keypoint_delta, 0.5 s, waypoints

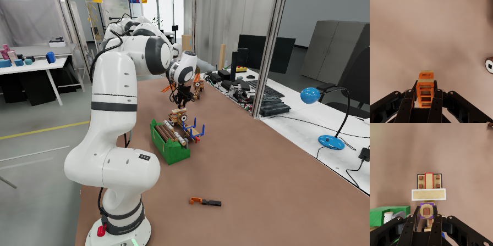R -23 532 1051, -13 96 23, 88 1 48, 30. L -104 612 1635, -12 96 -24, 90 0 -43, 32. Camera 716, 0 53 85, 100 0 0

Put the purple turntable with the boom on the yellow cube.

R500499504527501515474500486 L500500500471500514529500486
